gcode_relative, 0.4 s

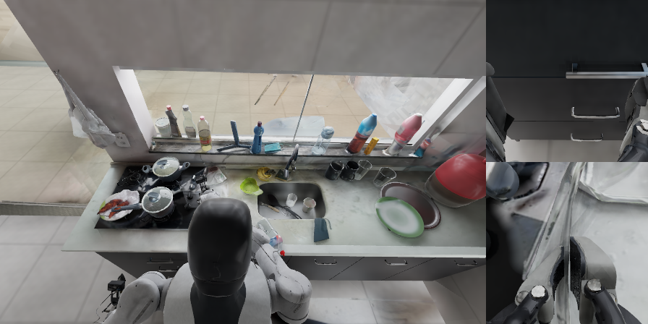R 611 161 206, 69 29 -66, 37 -93 -2, 4. L 153 505 66, 98 -1 -20, -1 -100 0, 100. Camera -114 -54 1291, 67 -2 -74, 0 -100 3

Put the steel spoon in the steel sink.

T1 G91 G1 X-3.8 Y-6.9 Z19.3 A-0.6 B0.0 C-0.1 S0.0
T2 G91 G1 X0.0 Y0.0 Z0.0 A0.0 B0.0 C0.0 S100.4
